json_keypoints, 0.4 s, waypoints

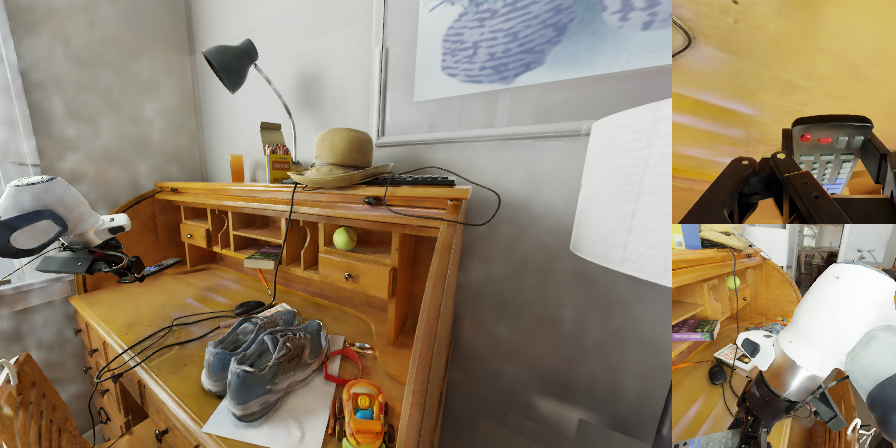R 464 299 130, 43 26 -87, -51 86 0, 52. Camera 311 -596 437, 78 59 -19, 61 -80 1
{"arm": {"points": [412.3, 268.4, 234.3, 482.0, 268.6, 130.3, 445.3, 330.0, 130.4]}}

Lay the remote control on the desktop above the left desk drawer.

{"arm": {"points": [403.2, 354.0, 153.6, 463.3, 380.4, 51.8, 443.9, 405.6, 51.9]}}
